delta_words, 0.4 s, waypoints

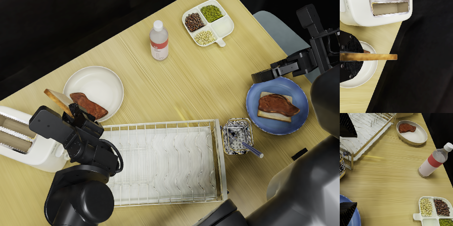R 257 834 379, -64 76 7, 67 52 53, 105. L -255 782 248, -44 65 62, 62 -27 73, 9. Camera 1056, 0 95 30, 100 0 0

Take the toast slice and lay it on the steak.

R left 97 up 37 away 24 tipnear 14 cw 6 tipleft 7 close 1 L right 163 down 15 away 47 tipaway 11 cw 17 tipright 8 close 1
